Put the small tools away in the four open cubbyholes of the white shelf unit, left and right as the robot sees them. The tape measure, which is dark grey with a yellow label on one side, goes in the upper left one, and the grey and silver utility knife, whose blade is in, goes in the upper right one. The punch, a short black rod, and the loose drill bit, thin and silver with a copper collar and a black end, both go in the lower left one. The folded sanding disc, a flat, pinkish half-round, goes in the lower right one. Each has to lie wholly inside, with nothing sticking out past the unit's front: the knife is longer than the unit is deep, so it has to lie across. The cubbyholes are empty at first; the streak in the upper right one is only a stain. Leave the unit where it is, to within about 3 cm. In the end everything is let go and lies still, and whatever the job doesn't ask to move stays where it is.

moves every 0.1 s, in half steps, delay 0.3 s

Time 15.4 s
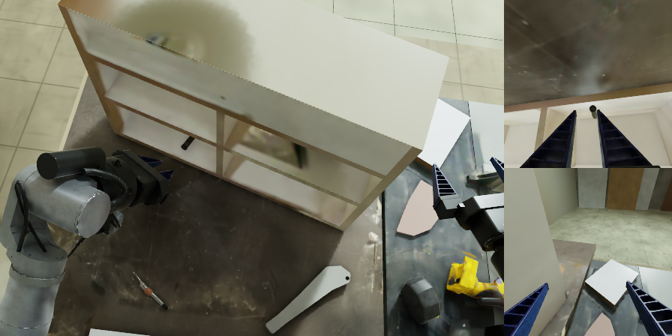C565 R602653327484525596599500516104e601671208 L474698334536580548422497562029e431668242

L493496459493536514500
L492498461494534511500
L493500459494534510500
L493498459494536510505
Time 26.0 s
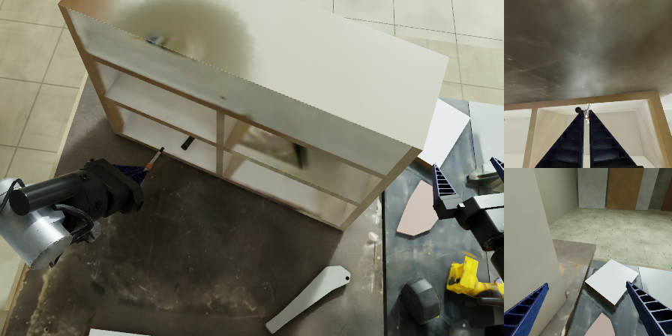C565 R602653327484525596599500516104e601671208 L464699336538573557417500556009e400636242

L519504539
L519502541e537520527
L522506546e546522533
L529496549
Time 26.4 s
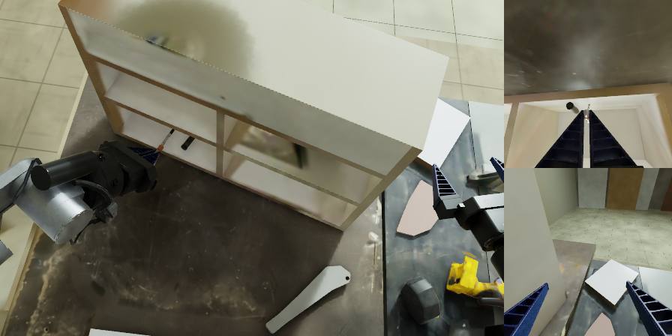C565 R602653327484525596599500516104e601671208 L470699347538572559416500554009e408640249

L518496543
L514500526
L508506519
L510508516
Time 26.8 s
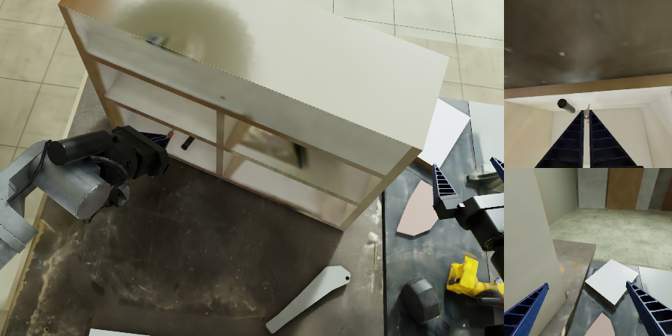C565 R602653327484525596599500516104e601671208 L474700356538572559416500554009e415643254

L510506516
L509502514
L507502513
L508502510
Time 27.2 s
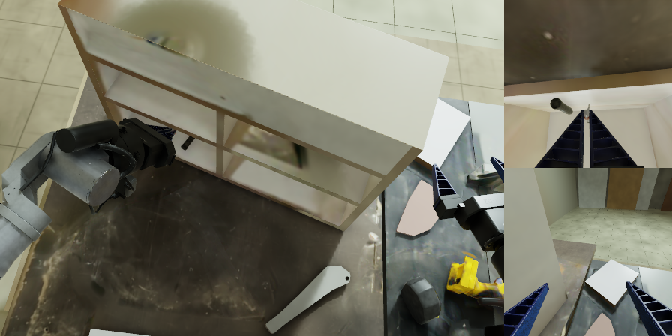C565 R602653327484525596599500516104e601671208 L476701359538572558416500554009e420643257

L506504511
L508504510
L506502509
L505500503
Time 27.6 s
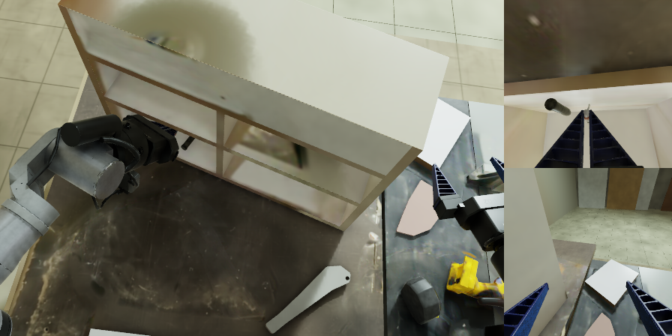C565 R602653327484525596599500516104e601671208 L477702362538572558416500554009e422643259

hold
hold
hold
L502498500500500500518
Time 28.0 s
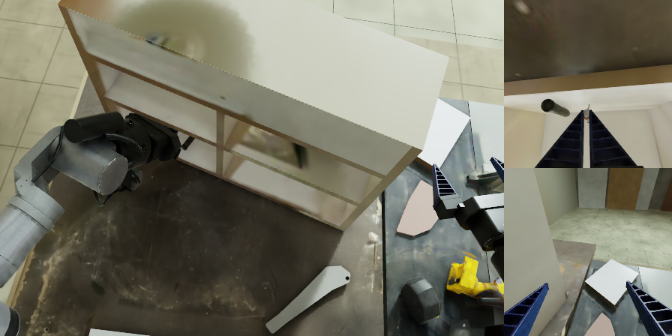C565 R602653327484525596599500516104e601671208 L478702363538572558416500554009e424643259

L500498500500500500518
L500498500500500500514
hold
hold
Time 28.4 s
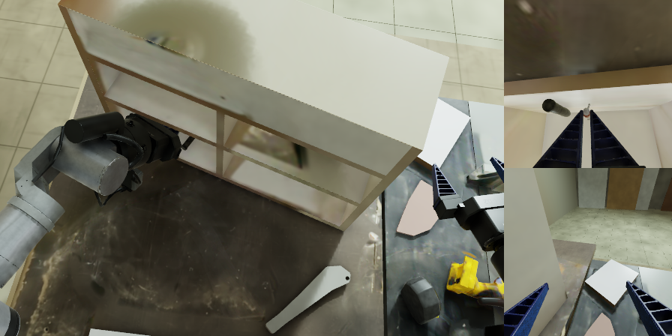C565 R602653327484525596599500516104e601671208 L478702363538572558416500554024e424643259

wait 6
R500504500495502507500 L484496475
R500506498493506516500 L469492449
R502502500496504511500 L473498461
R500502498496504511500 L479494461
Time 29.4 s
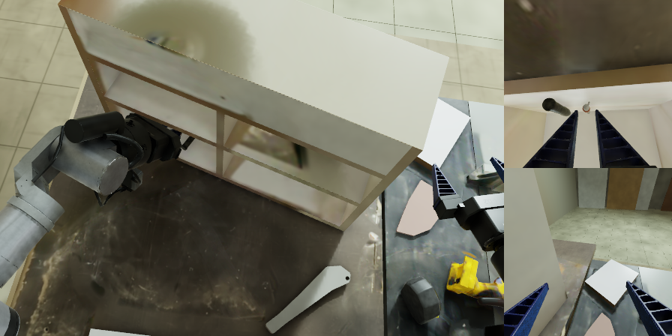C565 R601654326484526595599502516104e601671208 L477701361538572559416501554025e422643258

R500506498492508518500 L471486449
R500506498490508521500 L460486439
R500502500495504513500 L479490458
R502504500495506513500 L486482456498504502500
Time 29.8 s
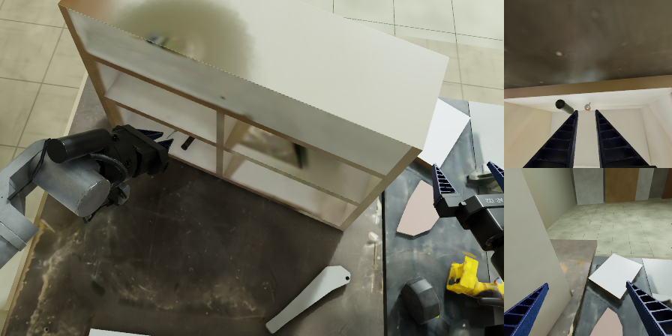C565 R602656326486529595598514511104e600671209 L470700351537572558416500554025e412641252

R500508498492508518500 L490470445497504503500e464484467
R500506498492510520500 L488464437497506505500e463480463
R500504500497506513500 L495478458
R498504498495506513500 L501474459495504503500
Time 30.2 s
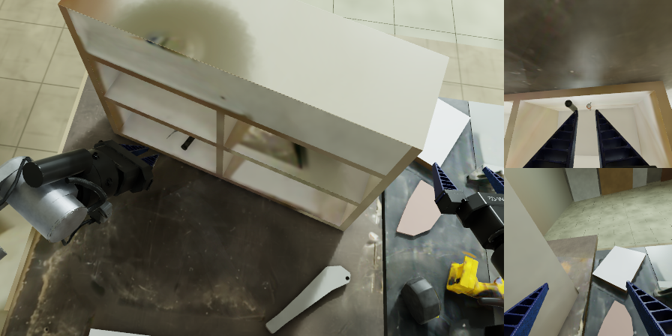C565 R602657326486532594596526505104e599671211 L466696341537574556417500555025e403638245

R500506498492508518500 L507466447491506506500
R500506498492510520500 L511452445493510508500
R502504500495506513500 L510466461497508503500
R500504500495506513500 L508466461497506503500
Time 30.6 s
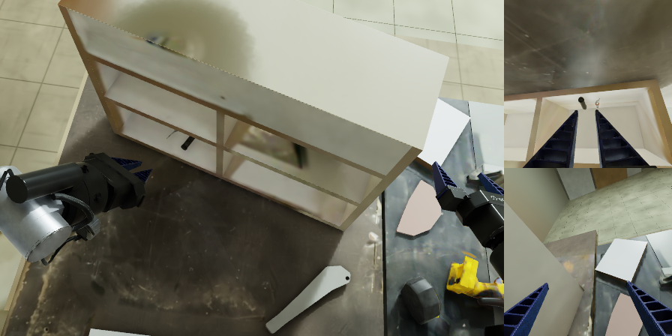C565 R601658325487535593593537498104e598671213 L466690330536577552419500558025e398633240

R502506500494510518500 L507464449493506506500
R500508498492510520500 L511456445493510508500
R500504498495508513500 L510466463497508505500
R500506498493510516500 L508466461497506503500
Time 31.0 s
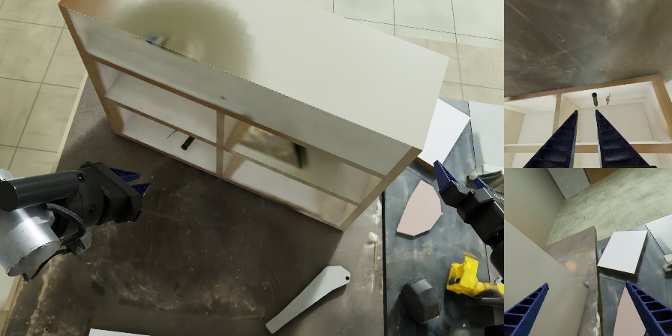C565 R602660325489538592588548491104e596671214 L467683320536581546422500562025e395625238

R498510498491514524500 L509462449493508504500e492478490
R500506500494510518500 L506466464495506505500e497486495
R500508498492512520500 L503486487
R501512496489518527500 L502496500
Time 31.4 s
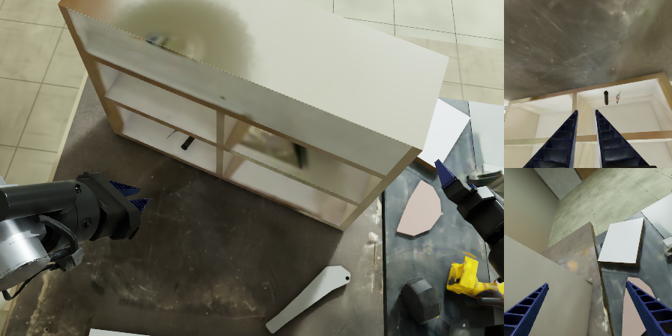C565 R602662324490542590579558481104e595671216 L469676311536584540425500566025e393620237

R499512496488520531500
R500510498490520531500
R500510498490520529500
R499514496488520529500
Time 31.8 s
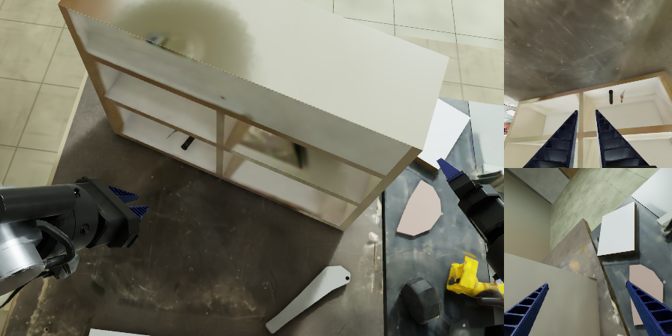C565 R602664323493547588564570468104e592672219 L469674309535585539426500567025e393618236

R499512496490522529500e502498502
R499514496490524529500e505498497
R501516496489522527500
R499514496489522527500
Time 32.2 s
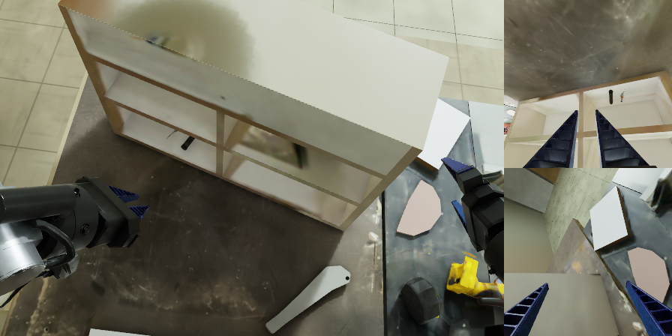C565 R602666323495553585541579454104e589672222 L469674309535585539426500567025e393618237

R498512498491524526500
R497512497491524526500e505500497
R497512497492524528500e513498493
R501516496491524524500
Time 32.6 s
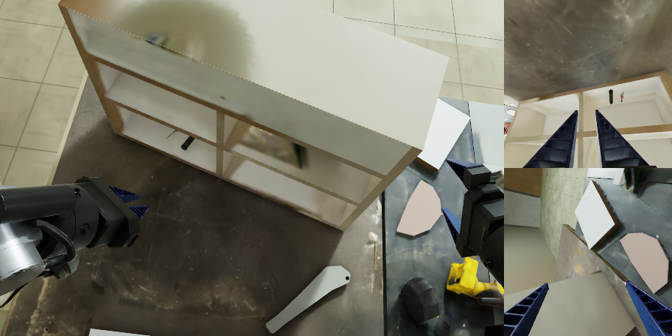C565 R602670322499559581516580442104e588672222 L469674309535585539426500567025e393618237

R499518496491526524500
R497514497491526526500e502500500
R497512497493526526495e511498494
R501516494492526522495
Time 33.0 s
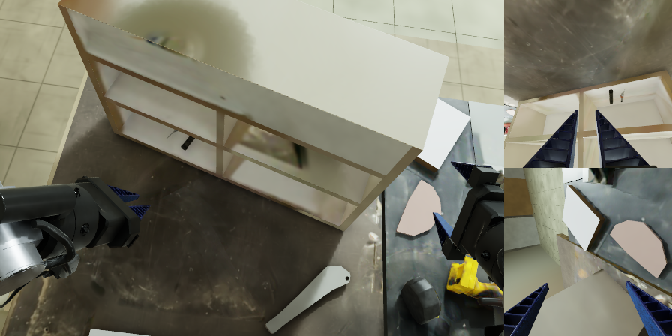C565 R602673321502564577489577437104e588672222 L469674309535585539426500567025e393618237

R499516494492528522500
R497512497493528524500
R498510498495528524500e509498496
R498512498495530524500e517498492
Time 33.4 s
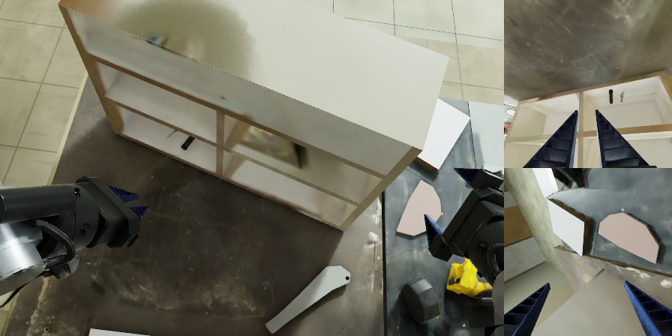C565 R602676320505568573463569438099e588672223 L469674309535585539426500567025e393618237

R501518494494528520500
R497516495494528520500
R495514497494530522500
R498512498496530521500e510498498
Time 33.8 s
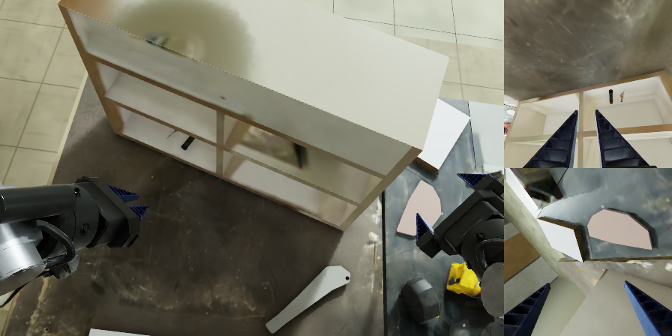C565 R602679319509572568439558446099e587672223 L469674309535585539426500567025e393618237

R497514497496532521500e519496494
R503518493494530518500
R497516495496530519500
R495514497498532519500
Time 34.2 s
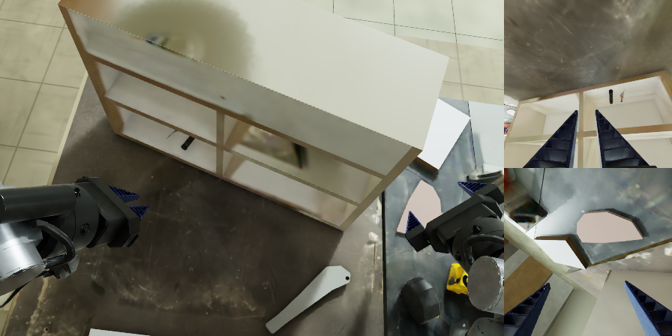C565 R602681318513576564419545462099e584672224 L469674309535585539426500567025e393618237

R497514497498532519500e504498501
R497512497498532519500e515494501
R503516493495532515500
R497516495497532515500
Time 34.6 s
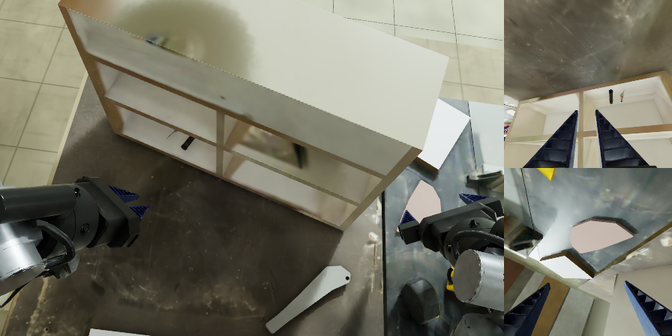C565 R601684317515579559407531482099e582672225 L469674309535585539426500567025e393618237

R494514499499532516500
R495514497499534516500e505496505
R497514497499534516500e513494503
R501516494499532513500
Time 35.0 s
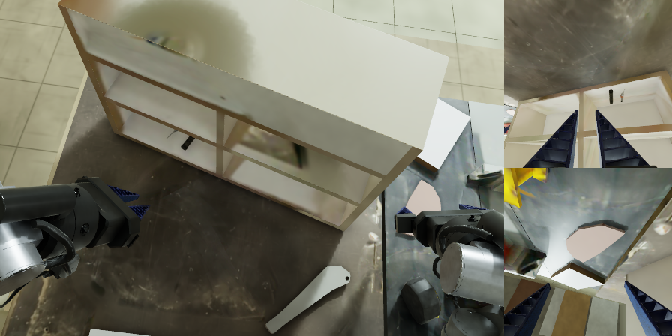C565 R602687316520582553402520505099e582672226 L469674309535585539426500567025e393618237

R499516494499534513500
R496514499499532513500
R496508501500520508500e513494503
R496508499500518508500e520494500
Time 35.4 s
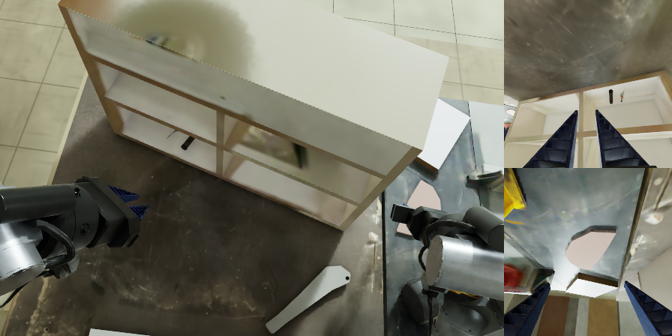C565 R602690315524585547405510531099e581672227 L469674309535585539426500567025e393618237

R503512493499526506500
R497512497499522506500
R494508499501518506500
R500508498502520508500e509496504
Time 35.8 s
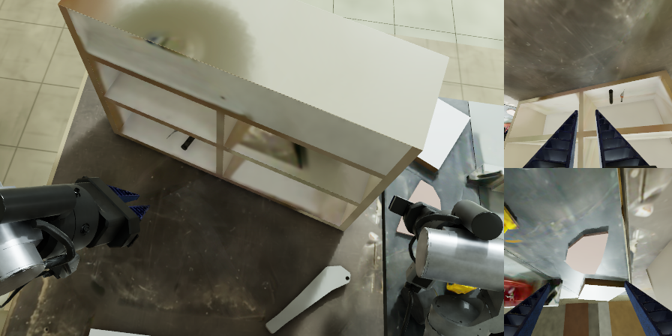C565 R602692315527586543412504548099e580671229 L469674309535585539426500567025e393618237

R498506498501512506500e515496501
hold
hold
hold
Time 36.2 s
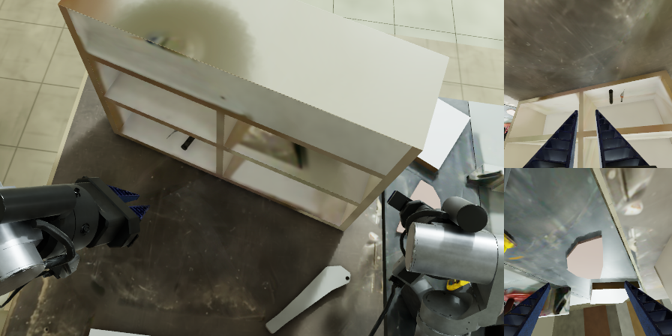C565 R602694314528587540418499558099e579671229 L469674309535585539426500567025e393618237

hold
R502506502
R502512502
R502516502
R502516502e521498493
R501516504e525496495
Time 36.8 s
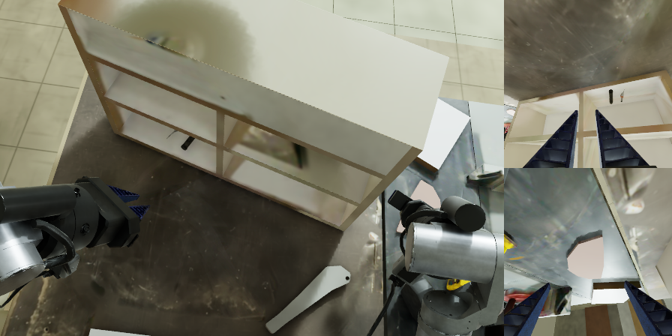C565 R602694315528587540418499558099e581671229 L469674309535585539426500567025e393618237

R505516503
R502516502
R502516502
R502516502
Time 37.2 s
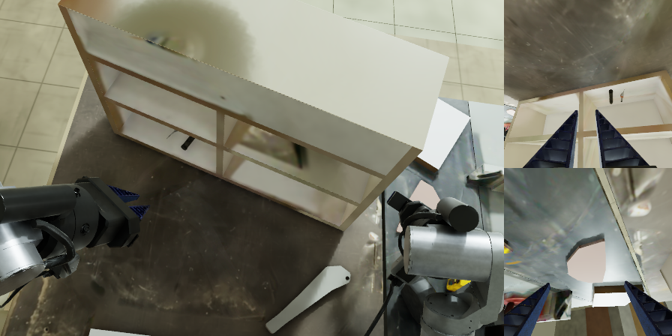C565 R602697315528587540418499558099e583671228 L469674309535585539426500567025e393618237

R502516502e518496496
R500516502e520494496
R504514501
R500516502
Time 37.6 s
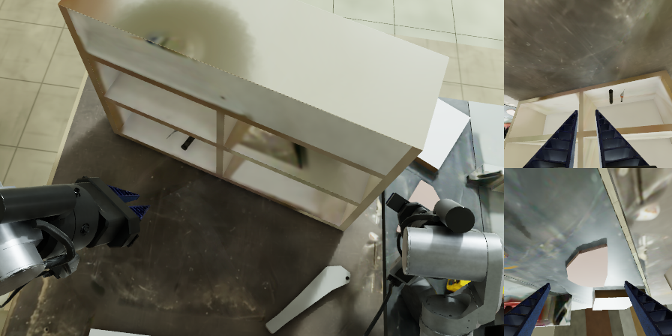C565 R603700316527587540418499558099e584671227 L469674309535585539426500567025e393618237

R502516502
R502516502
R502516502
R500516502e512496499
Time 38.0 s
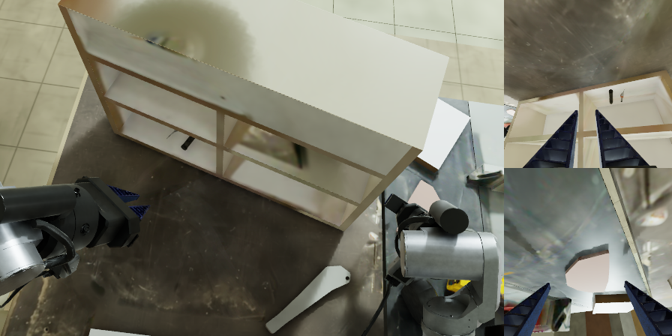C565 R603703316528587540418499558099e586671225 L469674309535585539426500567025e393618237

R500514502e514496499
R502514502
R500514500
R500514500
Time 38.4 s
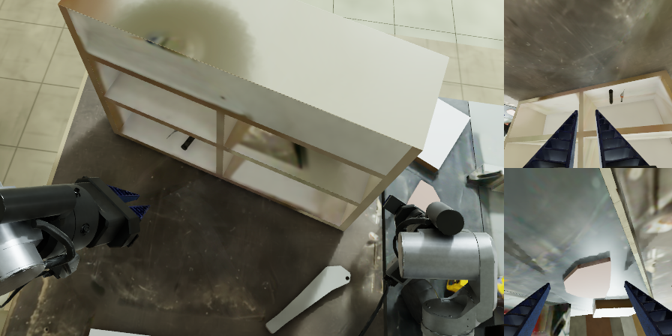C565 R604706317528587540418499558099e587671225 L469674309535585539426500567025e393618237

R500500500
R500500500500500500500
hold
hold
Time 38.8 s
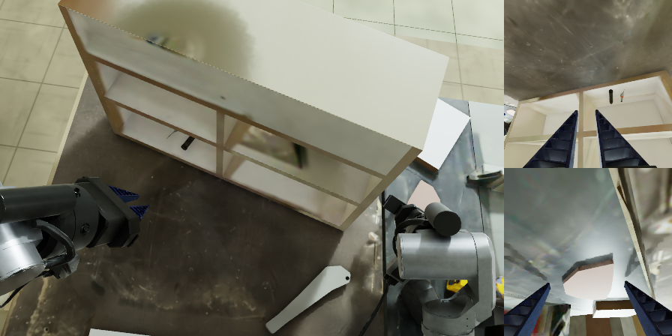C565 R604707317528587541418499558099e588671224 L469674309535585539426500567025e393618237

hold
hold
R500502500500500500460
R500502500500500500460
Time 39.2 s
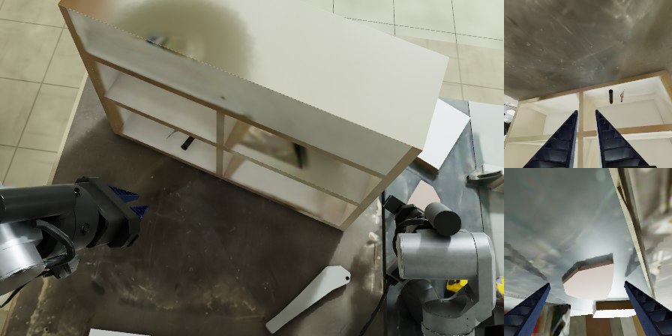C565 R604707317528587541418499558099e588671224 L469674309535585539426500567025e393618237

R498502500500500500460
R498500500500500500460
R498500500500500500460
R498500500500500500460
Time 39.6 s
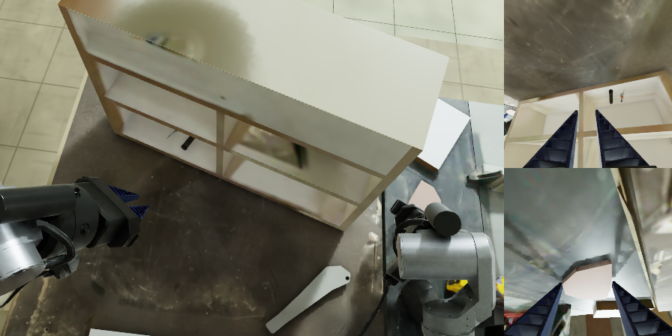C565 R605707317528587541418499558062e588671224 L469674309535585539426500567025e393618237

R498500500500500500460
hold
hold
hold
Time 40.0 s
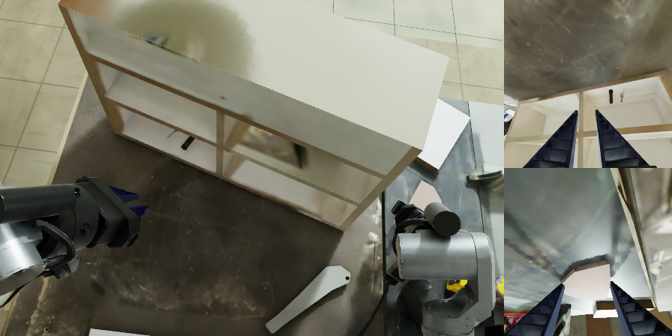C565 R604707318529586541418499558062e588670225 L469674309535585539426500567025e393618237

hold
R500474498498498502490
R497446497497496503490
R497428486500484502490
R490432473503472503490
R492454461504468501490
R489468457506466501490
R488478454507466503490
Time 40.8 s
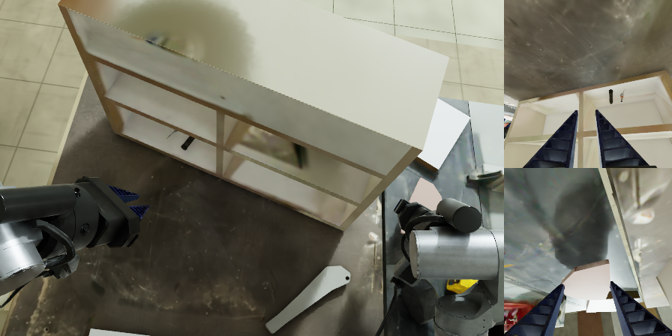C565 R601696314520589542412498547062e591669224 L469674309535585539426500567025e393618237

R490476455509466502490
R491478457510466500490e553492433
R489478457510466500490e558486428
R488480454512466497490
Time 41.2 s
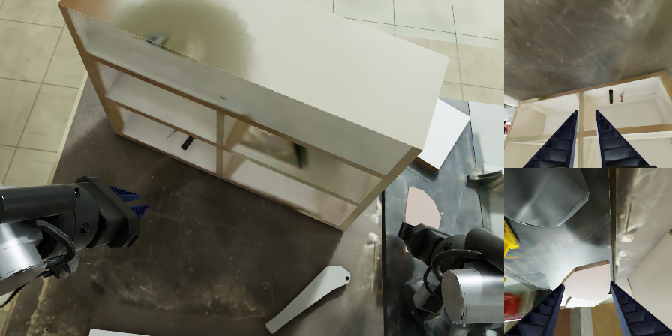C565 R596692305505587549403493522062e597670214 L469674309535585539426500567025e393618237

R484478456514468497490
R477482458514468497490
R471482459514466497490e524488429
R459488462514468497490e517488435
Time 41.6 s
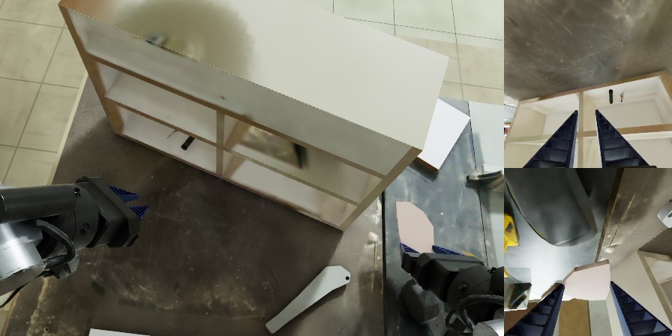C565 R591688296491583555400492496062e604669201 L469674309535585539426500567025e393618237

R449492464513470495490
R460496476509480496490
R457500489505488497490
R441504494503488495490
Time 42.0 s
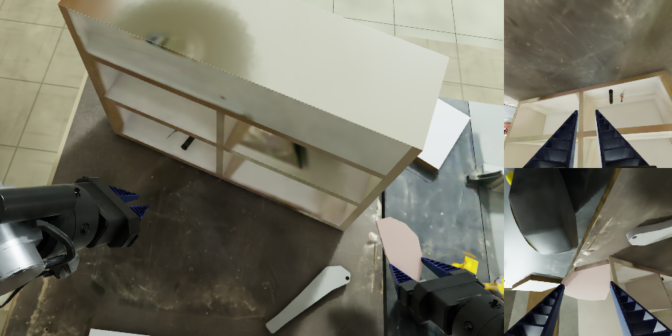C565 R581686288478578559404495471062e606669190 L469674309535585539426500567025e393618237

R427506493503484495490
R454502496503490497490
R456506503502496498490
R445512510497498497490
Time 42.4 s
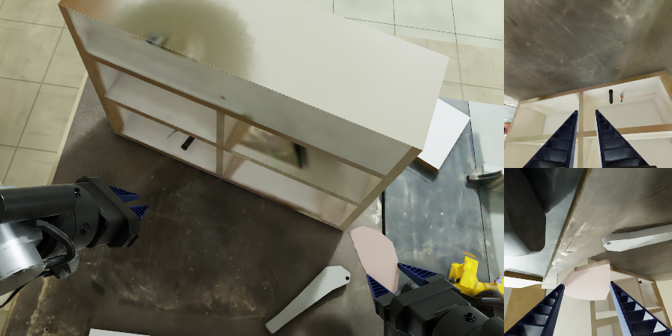C565 R570687286475577558407498462062e603671189 L469674309535585539426500567025e393618237

R424512510495494497490
R455504508
R455506510500498498490
R446514516497502497490
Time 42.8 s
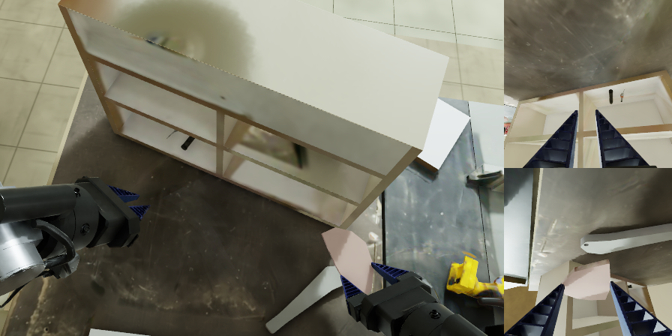C565 R560690287475579556408499461062e600673193 L469674309535585539426500567025e393618237

R426516516493500497490
R455508512e495496544
R462508523497506497490e492494547
R459514538496514493490
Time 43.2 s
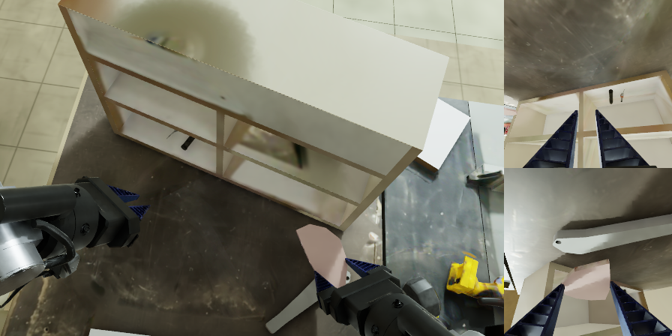C565 R549693289476581554408499461062e595675202 L469674309535585539426500567025e393618237

R441514539497512495490
R462512553499522496490
R479512566499532496490
R496508568503536495490e466484559
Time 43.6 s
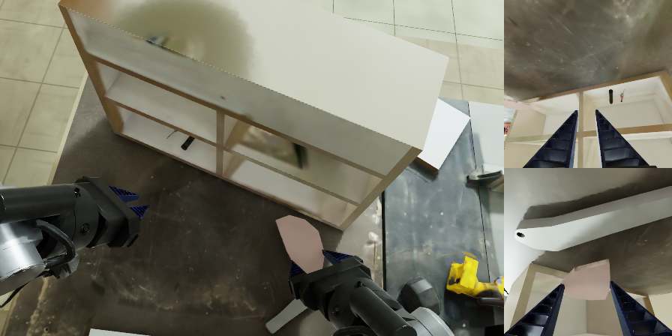C565 R540696295483583553405500468062e588675213 L469674309535585539426500567025e393618237

R506504566505536497490e476480552
R516500566509534496490
R516500566510534498490
R518502564510534498490
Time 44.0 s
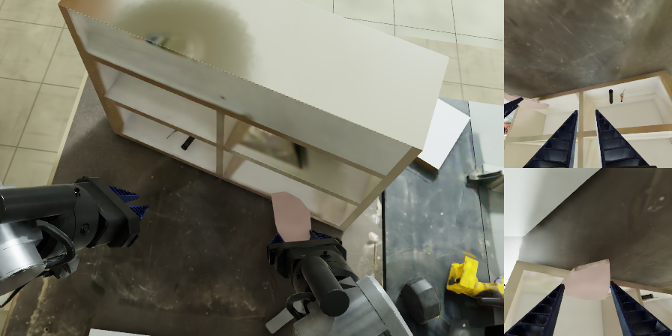C565 R538698308498583556400502494062e578674223 L469674309535585539426500567025e393618237

R518500564512534497490e471482535
R510500539508520498490e489486523
R512498534508516498490
R515498540510520500490
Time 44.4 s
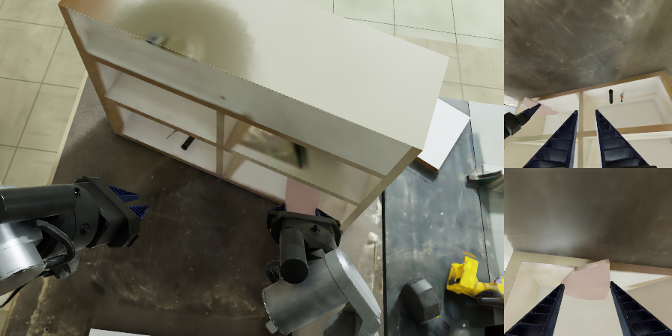C565 R541698321514578561402502520062e572672230 L469674309535585539426500567025e393618237

R510498539510518500490
R509498525506512499490
R509502521504508499490
R509502521504506499490
